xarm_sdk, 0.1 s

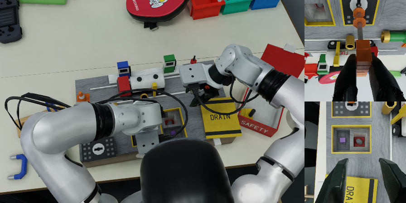R 292 -97 186, -2 50 -87, 100 4 0, 39. L 266 37 193, 47 2 -88, -4 100 0, 13. Camera -55 55 849, 46 -7 -88, -14 -99 0
right.set_servo_cartesian([291.6, -96.6, 186.4, -180.0, -30.1, 92.3])
right.set_gripper_position(406)
left.set_servo_cartesian([265.8, 36.7, 193.0, 179.9, 28.2, -178.0])
left.set_gripper_position(135)

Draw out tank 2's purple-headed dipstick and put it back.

right.set_servo_cartesian([291.8, -96.8, 186.4, -180.0, -30.1, 92.3])
right.set_gripper_position(413)
left.set_servo_cartesian([264.9, 37.6, 198.0, 180.0, 27.7, -178.1])
left.set_gripper_position(0)
